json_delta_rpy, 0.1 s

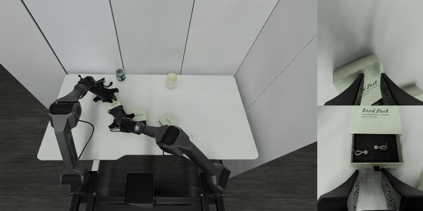R 343 183 19, 53 32 -79, 54 -84 2, 31. L 457 235 54, 15 -38 -91, 22 -89 41, 25. Camera -118 -26 941, 52 -2 -85, 1 -100 3

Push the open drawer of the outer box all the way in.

{"right": {"position": {"x": 6.6, "y": 4.4, "z": 0.4}}, "left": {"rotation": {"roll": -0.2, "pitch": 0.1, "yaw": 0.4}}}
